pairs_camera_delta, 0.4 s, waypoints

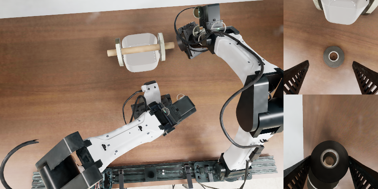R 170 -216 794, -29 -19 94, 41 86 30, 76. L 25 30 724, -20 -29 94, 95 -28 12, 92. Camera 791, -1 -31 -95

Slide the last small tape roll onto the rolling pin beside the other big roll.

R: position x=+0 y=+0 z=+0 grip=-41 | L: position x=+8 y=+6 z=-4 rotation rx=+2.6 ry=-0.5 rz=-2.9 grip=+1
